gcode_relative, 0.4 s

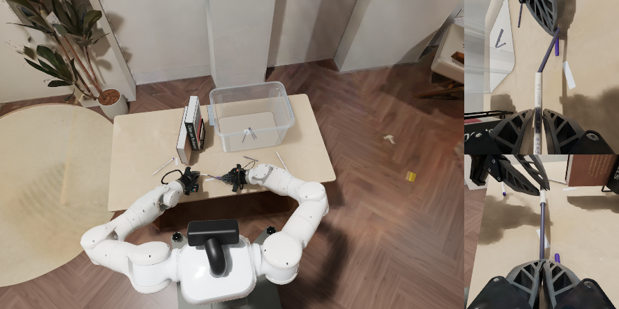R 458 -18 29, 19 83 -53, 98 -22 0, 4. L 478 105 63, 63 -48 -61, -63 14 -76, 9. Camera -114 -45 1360, 47 -2 -88, -6 -100 0

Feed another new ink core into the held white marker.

T1 G91 G1 X0.6 Y-1.3 Z17.1 A-11.5 B2.8 C0.1 S0.0
T2 G91 G1 X-0.4 Y-0.9 Z0.2 A0.0 B0.0 C0.0 S0.0
